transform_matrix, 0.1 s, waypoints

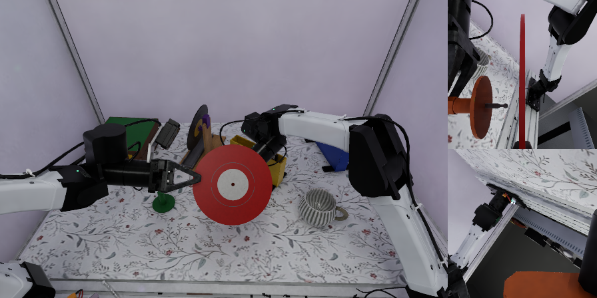R 264 8 160, -58 72 -38, -45 -67 -58, 20. L 201 73 255, 3 -99 -15, -72 -13 68, 3. Camera -166 -6 654, 76 3 -65, 3 -100 -2
right matrix: 0.680 -0.453 -0.576 0.264 0.163 -0.673 0.721 0.008 -0.715 -0.585 -0.384 0.160; gripper: 0.020
left matrix: 0.694 -0.719 0.034 0.201 -0.084 -0.128 -0.988 0.073 0.715 0.683 -0.149 0.255; gripper: 0.003

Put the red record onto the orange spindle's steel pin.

right matrix: 0.682 -0.459 -0.569 0.264 0.155 -0.670 0.726 0.008 -0.715 -0.584 -0.386 0.161; gripper: 0.000
left matrix: 0.705 -0.709 0.032 0.200 -0.081 -0.125 -0.989 0.075 0.705 0.694 -0.146 0.244; gripper: 0.000
